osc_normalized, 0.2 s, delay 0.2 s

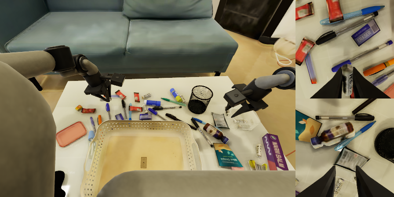R 394 -244 109, 0 29 -96, 92 38 12, 29. L 480 222 87, 0 -27 -96, -99 16 -4, 14. Base. Camera 65 61 521, 69 -1 -72, 0 -100 1

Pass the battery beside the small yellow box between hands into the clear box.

[-0.061, 0.177, 0.090, 0.208, -0.186, 0.312, 0.34, -0.180, -0.268, 0.072, -0.211, -0.194, -0.356, 1.00, 0.000, 0.000, 0.000]
